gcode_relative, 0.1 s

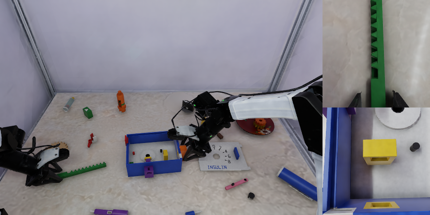R 306 -73 60, -7 56 -83, 99 10 -1, 54. L 244 369 18, 19 -54 -82, -95 -32 -1, 34. Camera -169 10 665, 77 0 -64, 0 -100 0

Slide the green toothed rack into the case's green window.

T1 G91 G1 X0.0 Y0.0 Z0.0 A0.0 B0.0 C0.0 S50.2
T2 G91 G1 X0.7 Y0.0 Z0.3 A0.0 B-0.2 C0.1 S29.8
